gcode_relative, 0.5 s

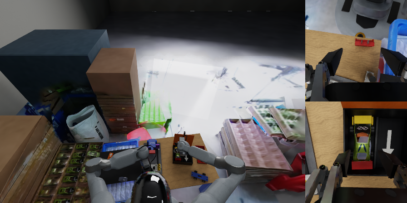R 511 -246 164, 28 -3 -96, -8 -100 1, 56. L 262 25 157, -49 -17 -85, -31 95 -1, 77. Camera -68 -8 1436, 71 1 -71, 1 -100 0

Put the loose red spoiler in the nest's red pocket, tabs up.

T1 G91 G1 X0.0 Y0.0 Z0.0 A0.0 B0.0 C0.0 S56.0
T2 G91 G1 X0.5 Y6.4 Z-12.3 A0.8 B-0.4 C-3.4 S77.6
